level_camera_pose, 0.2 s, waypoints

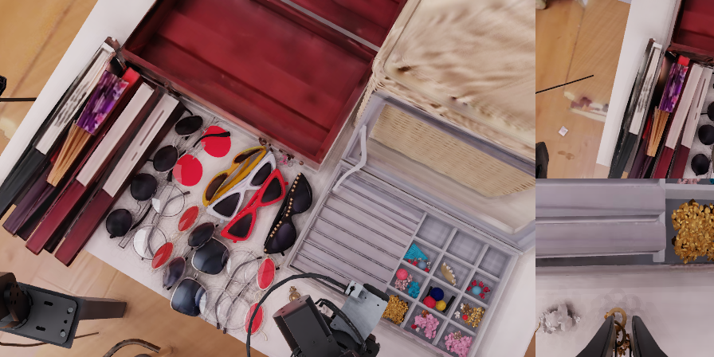R 122 1054 -24, 26 91 31, 87 -8 -49, 12. L -378 775 285, 14 86 50, 96 0 -26, 98. Camera 1093, 0 98 20, 100 0 0
R531763244526591531587492451012 L406694321514586550596500474098

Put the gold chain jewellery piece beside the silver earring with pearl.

R532767244528590533586492450000
